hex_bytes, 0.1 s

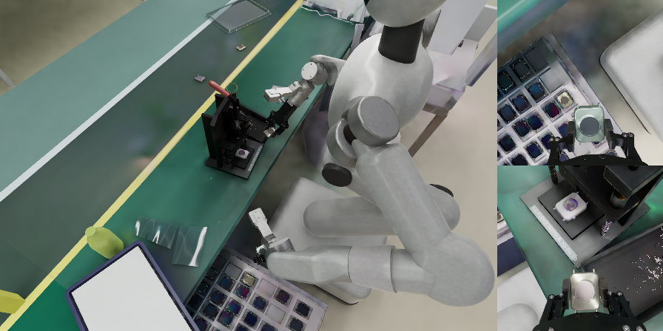R 86 829 711, -56 77 -32, -51 -1 86, 37. L 54 961 275, -17 94 31, 88 0 47, 38. Camera 1231, 0 83 55, 100 0 0

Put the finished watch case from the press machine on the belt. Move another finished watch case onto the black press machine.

7D98B27C87A980A85EFFF87C7FD78C7DF802882FFF
